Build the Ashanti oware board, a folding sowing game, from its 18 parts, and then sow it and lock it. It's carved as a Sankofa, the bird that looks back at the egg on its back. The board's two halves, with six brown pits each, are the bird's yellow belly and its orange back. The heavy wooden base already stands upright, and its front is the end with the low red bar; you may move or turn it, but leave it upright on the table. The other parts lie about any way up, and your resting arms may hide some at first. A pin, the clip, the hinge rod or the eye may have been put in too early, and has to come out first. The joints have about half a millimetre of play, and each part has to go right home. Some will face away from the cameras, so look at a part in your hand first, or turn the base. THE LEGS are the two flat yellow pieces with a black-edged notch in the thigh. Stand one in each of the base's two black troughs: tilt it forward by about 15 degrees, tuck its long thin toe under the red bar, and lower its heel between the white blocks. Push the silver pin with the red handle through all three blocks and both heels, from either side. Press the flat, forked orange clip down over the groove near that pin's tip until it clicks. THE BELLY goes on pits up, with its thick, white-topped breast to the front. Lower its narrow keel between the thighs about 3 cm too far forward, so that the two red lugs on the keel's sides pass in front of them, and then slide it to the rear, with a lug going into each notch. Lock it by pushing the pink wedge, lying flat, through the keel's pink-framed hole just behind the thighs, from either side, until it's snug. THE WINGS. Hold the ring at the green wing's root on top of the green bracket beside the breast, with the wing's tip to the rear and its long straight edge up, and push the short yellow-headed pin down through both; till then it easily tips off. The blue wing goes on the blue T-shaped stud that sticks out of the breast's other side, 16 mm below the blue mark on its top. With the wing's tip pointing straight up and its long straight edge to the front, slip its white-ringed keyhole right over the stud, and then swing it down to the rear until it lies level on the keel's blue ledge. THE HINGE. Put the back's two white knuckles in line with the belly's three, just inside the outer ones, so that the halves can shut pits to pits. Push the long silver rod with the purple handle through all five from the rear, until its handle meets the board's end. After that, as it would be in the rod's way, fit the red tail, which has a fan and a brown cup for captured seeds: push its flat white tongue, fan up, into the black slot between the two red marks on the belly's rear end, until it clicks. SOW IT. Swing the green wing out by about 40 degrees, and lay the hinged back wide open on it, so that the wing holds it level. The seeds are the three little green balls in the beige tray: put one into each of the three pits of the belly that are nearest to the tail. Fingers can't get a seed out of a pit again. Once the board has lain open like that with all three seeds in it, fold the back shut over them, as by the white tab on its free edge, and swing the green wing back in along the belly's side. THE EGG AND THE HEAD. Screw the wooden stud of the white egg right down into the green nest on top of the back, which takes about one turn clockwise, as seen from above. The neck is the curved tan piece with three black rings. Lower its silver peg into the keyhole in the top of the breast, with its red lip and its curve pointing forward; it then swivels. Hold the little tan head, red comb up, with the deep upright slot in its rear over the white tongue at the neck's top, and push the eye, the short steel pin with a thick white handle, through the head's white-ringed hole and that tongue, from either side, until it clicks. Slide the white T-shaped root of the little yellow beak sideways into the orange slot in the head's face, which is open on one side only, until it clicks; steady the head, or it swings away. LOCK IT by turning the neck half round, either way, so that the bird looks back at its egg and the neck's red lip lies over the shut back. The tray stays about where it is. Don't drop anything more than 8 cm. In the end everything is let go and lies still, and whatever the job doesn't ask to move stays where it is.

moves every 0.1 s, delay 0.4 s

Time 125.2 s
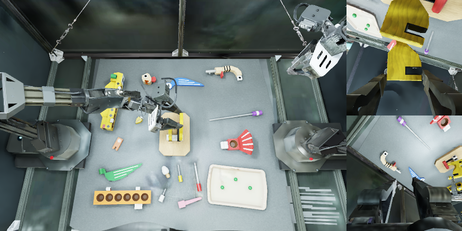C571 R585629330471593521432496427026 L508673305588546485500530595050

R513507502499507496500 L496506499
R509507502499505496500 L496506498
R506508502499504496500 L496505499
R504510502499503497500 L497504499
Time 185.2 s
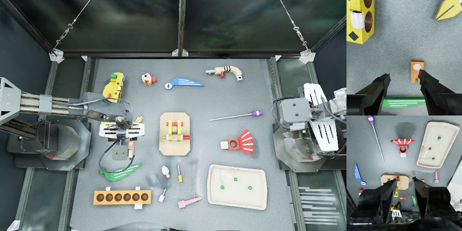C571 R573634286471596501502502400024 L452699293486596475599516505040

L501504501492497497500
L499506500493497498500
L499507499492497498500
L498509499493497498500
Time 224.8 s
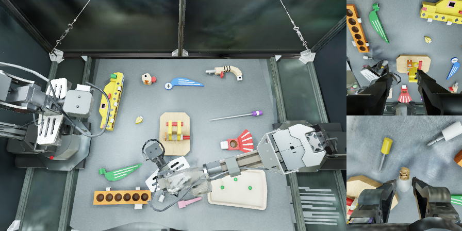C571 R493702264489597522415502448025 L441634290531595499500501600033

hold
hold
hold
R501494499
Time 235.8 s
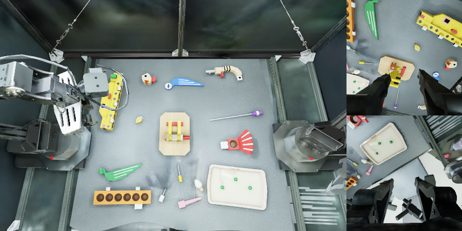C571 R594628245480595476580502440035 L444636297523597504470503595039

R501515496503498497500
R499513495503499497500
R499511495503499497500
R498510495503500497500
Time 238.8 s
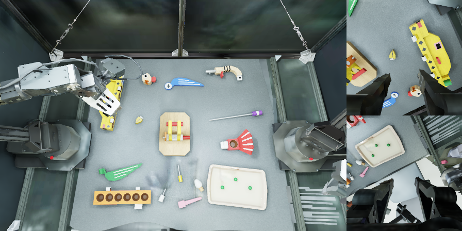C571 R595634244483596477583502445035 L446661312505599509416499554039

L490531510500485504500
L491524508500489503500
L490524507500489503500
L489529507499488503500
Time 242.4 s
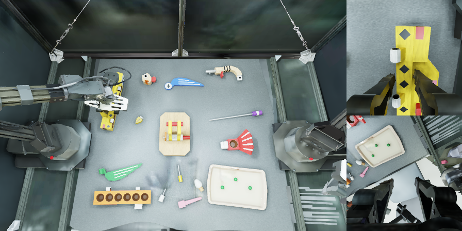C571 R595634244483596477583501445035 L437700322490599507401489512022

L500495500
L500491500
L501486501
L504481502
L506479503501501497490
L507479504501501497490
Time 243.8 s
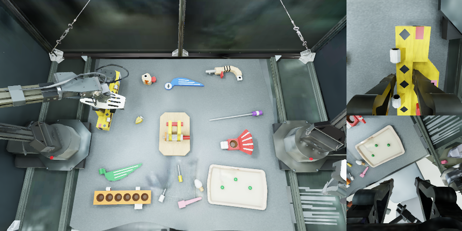C571 R595634244483596477583501445035 L435694321488599505401487512022

L502498500
hold
hold
hold
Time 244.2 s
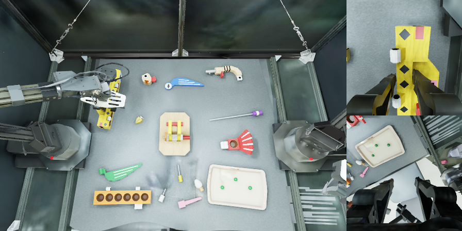C571 R595634244483596477583501445035 L436693322489599507401489512022

hold
R498495500500502500525 L503494500500500499490
R497489500499504500525 L506488500
R492485500498509500514 L515480498500502495490
R489486501498513500500 L522477496499503492490
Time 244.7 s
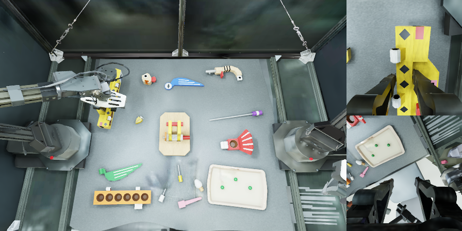C571 R595634244483596477583501445035 L436693322490599507401489512022

R486488501497515500500 L530476493499505490490
R484489501497516501500 L533476491499505489490
R485491501497514501500 L530479491499505490490
R486492501497514501500 L531479490499506489490
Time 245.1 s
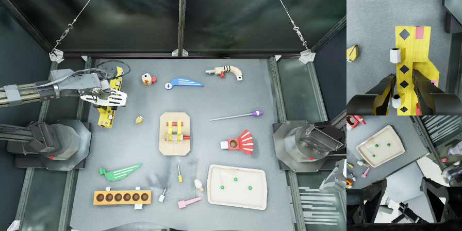C571 R594631244482596477579500438059 L440687322494600507401493514022

R485493501496515501500 L533479489499506488490
R484492500496515501500 L536477487499506486490
R483492501496515501500 L537476485499507486490
R483493502496515501500 L536476484498507486490
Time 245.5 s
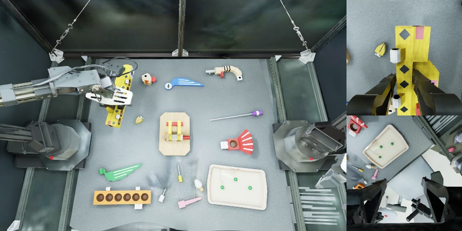C571 R590629245478595478567498425059 L451680319506600506402505519022

R483494502496516501500 L536476483498507486490
R483494502496516501500 L535475482498507486490
R483494502496515502500 L534474481498507486490
R483494503496515502500 L534475480498507486490
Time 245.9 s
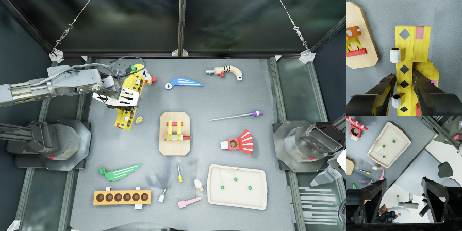C571 R585627245475594479553495415059 L463672314522598504406520526022

R483494503496515502500 L533474480498506486490
R482494504496515502500 L533474478498507485490
R482495504496515502500 L532475478497507486490
R482495505495516502500 L532474477497506486490
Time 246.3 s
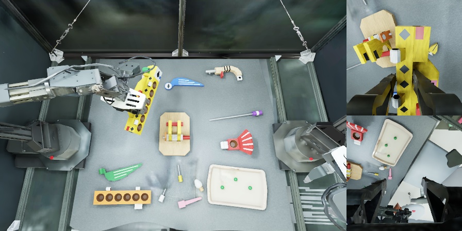C571 R580627246471594480536492407059 L474664308536593499412535533022

R482494505495516502500 L530475477497506486490
R482494505496515502500 L529475476497506486490
R481494506495516502500 L528475476497506486490
R479494508495518503500 L529475475497506486490
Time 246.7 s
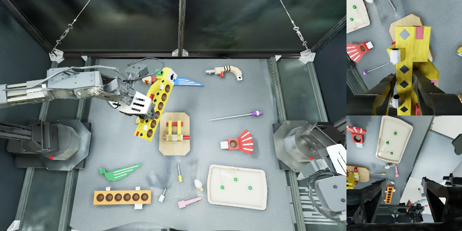C571 R575627247468593482518488402059 L484656301550586494421549538022

R483495507496515503500 L523480479497505489490
R481495508495516503500 L522481479497505489490
R479494509494519503500 L523481478497505488490
R475494512494522503500 L524484479497504488490
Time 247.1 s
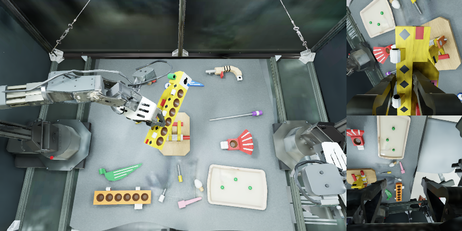C571 R569626249464592484499483401059 L493648292562577487432561541022

R475494513494522504500 L522489480497503489490
R475495514493522504500 L517498487498502493490
R475495514493521505500 L512503493499501495490
R474495515493521505500 L507504497
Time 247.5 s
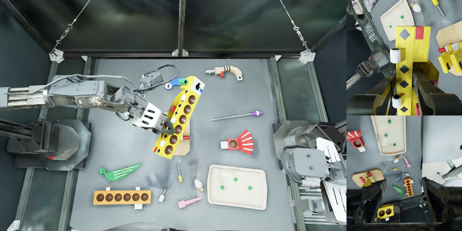C571 R562626251460591488478477405059 L500643285570569481443570542022

R475496517494521505500 L504504500
R475496518493522505500 L501504500
R475495519493522505500 L501504500
R475496520493521505500 L501504501
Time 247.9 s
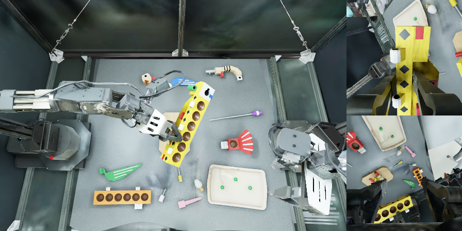C571 R554627255455589492455469416059 L504642281574563479448575541022

R476496521493521505500 L501503500
R476496522493521506500 L501503501
R477496522493521506500 L500502501
R477496523493521506500
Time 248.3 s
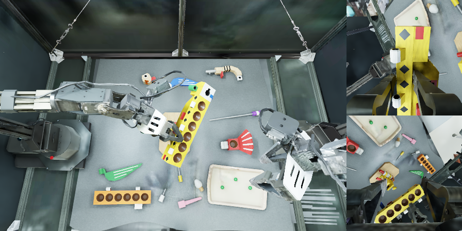C571 R546628261451587497436461434059 L505642281574563478448575541022

R477498525494521506500
R477498526494521506500
R478498527493521507500
R478499529493520507500
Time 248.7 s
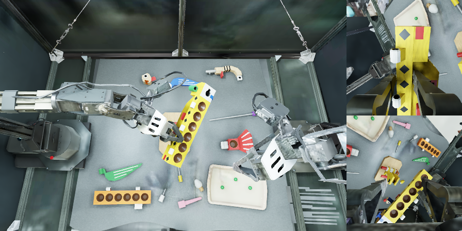C571 R539628267447585502423453457059 L505643281575563478449575542022

R479500530494520507500
R480503529494519506500
R482504528495518506500
R484505525495515505500
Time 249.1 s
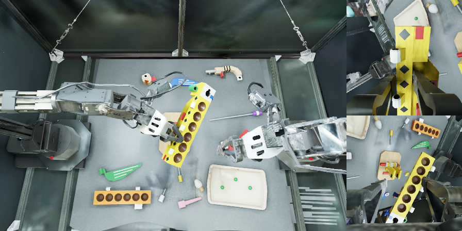C571 R531629275443582508418445482059 L505643281575563478449575542022

R487504523496512504500
R492503518498508503500
R494503514499507503500
R495504512499506503500
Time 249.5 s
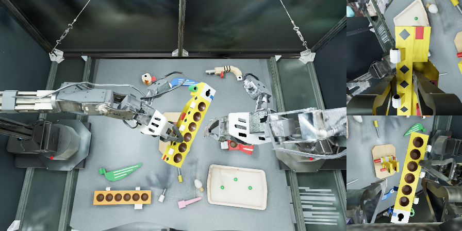C571 R524631284441579515420440506059 L505643281574563478449575542022

R495502511500504502500
R496502511500504502500
R498499510500503502500
R498501508
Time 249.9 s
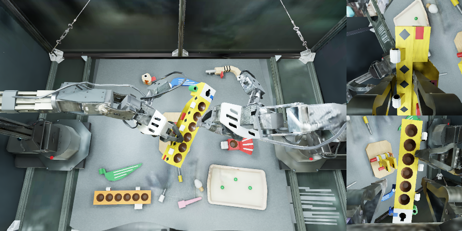C571 R521633288440578517423438515059 L505643281574563478449575542022

R497502506500502501500
R497503507
R498502507
R499500507
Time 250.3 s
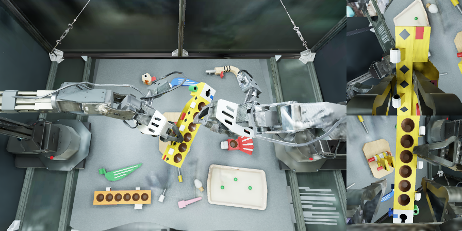C571 R519635290440578518424437518059 L505643281574563478449575542022

R500499505
R501498504
R502497503
R501497503
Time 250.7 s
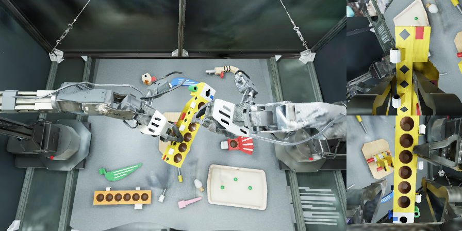C571 R518636291440578518424438520059 L505643281574563478449575542022

R502497504
R501497504
R501497503
R501497502
R501497500
hold
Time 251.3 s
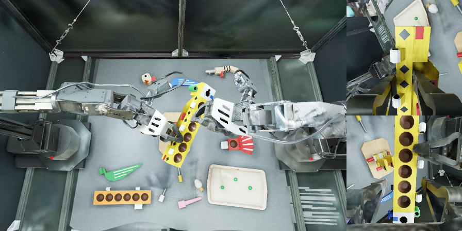C571 R518636292440578519424438520059 L505643281574563478449575542022

hold
hold
hold
R497504501
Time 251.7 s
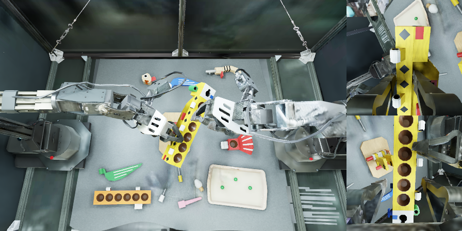C571 R518636292440578519425437520059 L505643281574563478449575542022

R494508503
R491511504
R490515504
R493512503
R494511501
R494510500
R496509501
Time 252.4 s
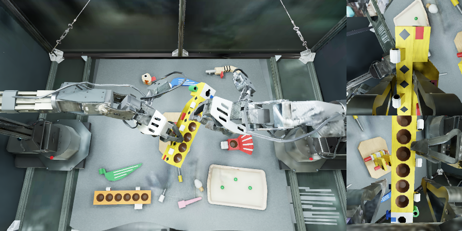C571 R516638293439577520426436520059 L505643281574563478449575542022

R496509501
R495510501
R495509501
R495509501
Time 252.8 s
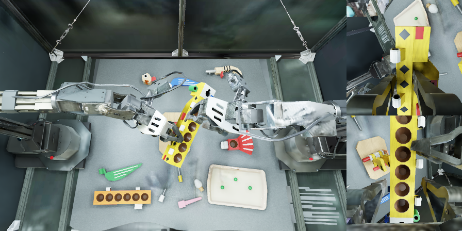C571 R514640294439577519426436520059 L505643281574563478449575542022

R495510501
R496508500
R498505500
R499504500
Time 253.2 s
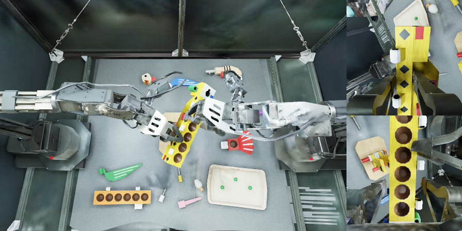C571 R513642294439577519426436520059 L505643281574563478449575542022

R499504500
R499504500
R499504500
R499503500
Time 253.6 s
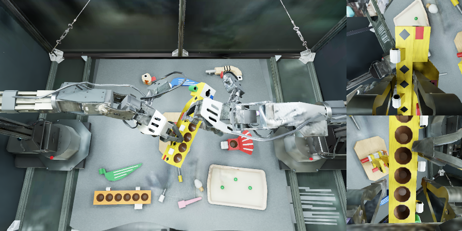C571 R512642294440577519425437520059 L505643281574563478449575542022

R500503500
hold
hold
hold
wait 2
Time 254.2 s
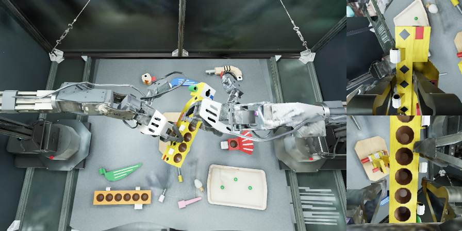C571 R512643294440578519425437520059 L505643281574563478449575542022

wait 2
R500500501500500500460
R500500501500500500460
R499499500499500501460
R499499500500500501460
R500499499500500501460
R500499500500500500460
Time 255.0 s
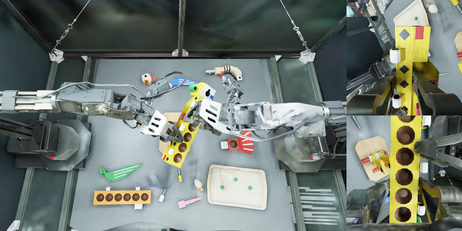C571 R512644294440578519425437520046 L505643281574563478449575542022

hold
hold
hold
hold
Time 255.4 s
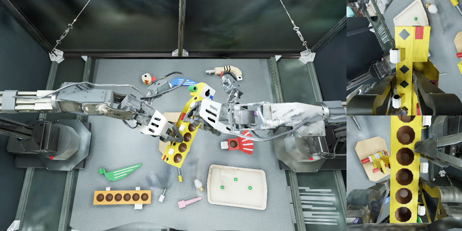C571 R512644294440578519425437520046 L505643281574563478449575542022

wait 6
L500500499500500500514
L500500500500500500511
L500500500500500500509
hold
hold
R499498499
L495498501
L491495502
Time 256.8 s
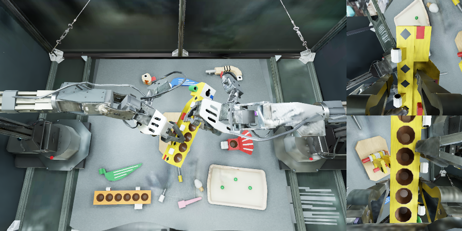C571 R513644294440578519425437520046 L505643281575563478449575542032

L486488504
L482485507
L481486508
L481487509
L487494506
L493499505
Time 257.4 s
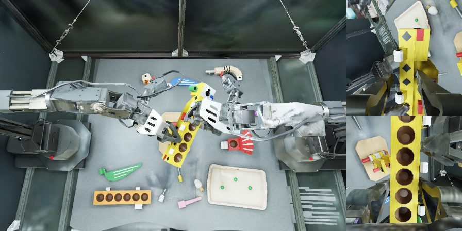C571 R513644294440578519425437520046 L501639281575563477450575542032

L497503502
L498503502
L498503503
L498503503
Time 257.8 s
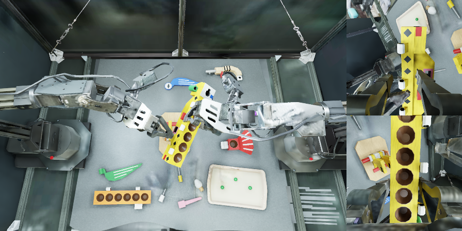C571 R512644294440578519425437520046 L497635282575562478450575542032

L499503502
L499502502
L499501500
hold
hold
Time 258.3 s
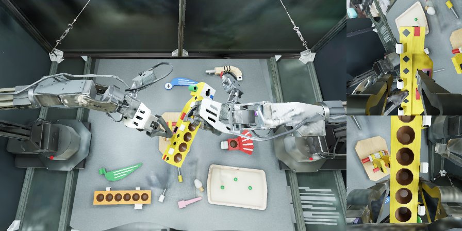C571 R512644294440578519425437520046 L497636283575563478449575542032

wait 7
L496494500501501500500
L493489501502502500500
R498495503500501499490 L487484500504505501500
R495490504499501497490 L483480499507507501500
R492492507498501492490 L479481498510510502500
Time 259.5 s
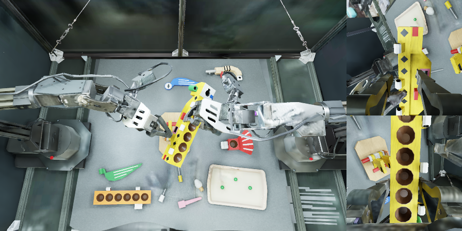C571 R512643294440578519425437520046 L496636283574563478449575542032

R490497510498500489490 L476482497512512502500
R489503512497499485490 L474485496514514503500
R487507513495498483490 L472486496515515503500
R487512514494497482490 L470489497515516504500
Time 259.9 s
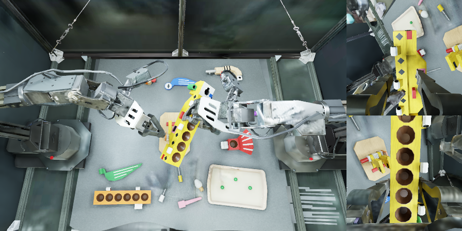C571 R511640295442580519423440521046 L490632283570567477449570550032

R488515514492495481490 L470490497515516505500
R490518512491493481490 L470492499515515505500
R492519511489492482490 L470493500515515505500
R495520510488491484490 L469494501515515506500
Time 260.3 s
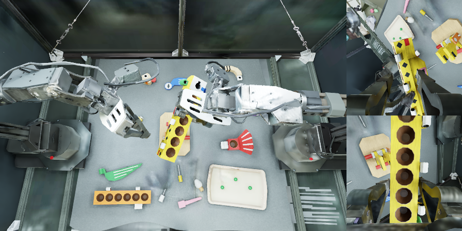C571 R505642299458590514413456521046 L480629283563574478456558569032

R497521510488490485490 L469495502515515506500
R499519510488491487490 L468497504515516506500
R501519509488491488490 L467497505515516506500
R502518507489491491490 L468498507514515507500
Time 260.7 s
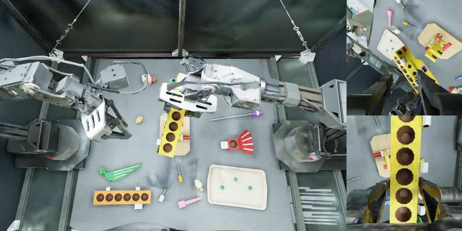C571 R501649304478597500404478515046 L468627283554582482466541585032

R503517505490491492490 L468500507514514508500
R504516505492493494490 L471503507513513508500
R505516504493494495490 L474503506511512506500
R504509501495496498490 L484503505507508505500
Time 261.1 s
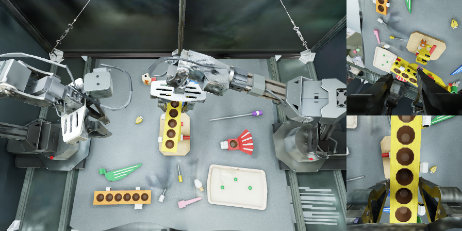C571 R500657308493599486400494506046 L456627286544589488480523595032

R504506498496498499490 L487507504505506505500
R503505497497499499490 L488510503505506505500
R504507497497499499490 L489511503505506505500
R505505497 L493508501504505504500
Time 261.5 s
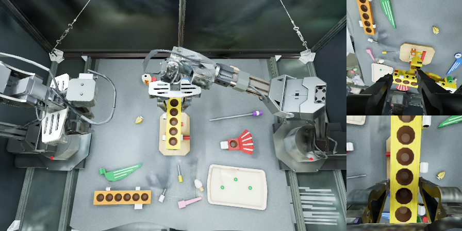C571 R501664311499598479400499499046 L446627288537593495493508599032

R505504497 L495509500502503503500
R505502497 L497510499502503503500
R505501497 L498511500501503503500
R505501497 L499511499501503503500
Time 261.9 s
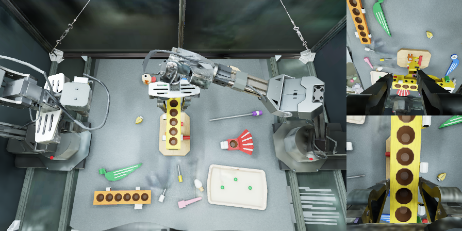C571 R501666311499598478400499499046 L443629290534594498497503600032

R505501497 L499510500501502502500
R505501497 L499510500501502502500
R505498497 L500507500
R505498497 L501505499
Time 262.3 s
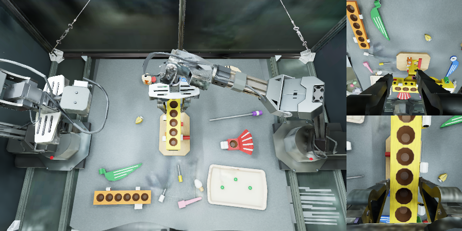C571 R501668311500597478400499499046 L441631290532595498499502600032

R505496497 L502504499
R505496497 L502503499
R504495498 L502503499
R503494499 L502503499
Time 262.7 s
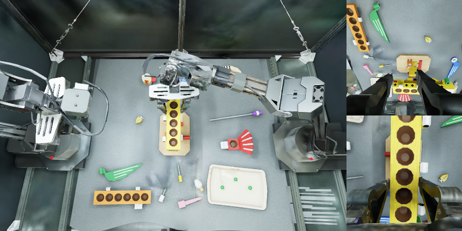C571 R501669311500597478400500499046 L441633290532595498500502600032

R502494499 L502503499
R501496499 L501503499
R500497499
R500499500
